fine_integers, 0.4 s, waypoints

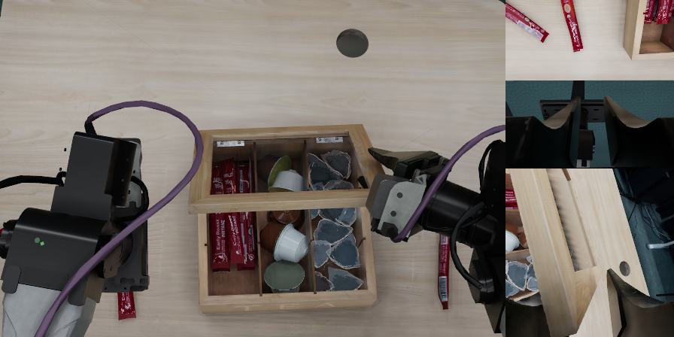R 345 -88 192, 47 83 -32, 79 -24 56, 33. L 210 198 208, 26 -1 -96, 2 -100 1, 25. Camera 48 45 1058, 32 1 -95, 3 -100 0
34548,-8752,19209,-15739,-17672,-16674,3310,20980,19801,20849,31052,364,4150,2538

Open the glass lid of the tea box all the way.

40121,-8750,22969,-16433,-13221,-16883,3360,22492,19946,20825,31057,538,4961,2452
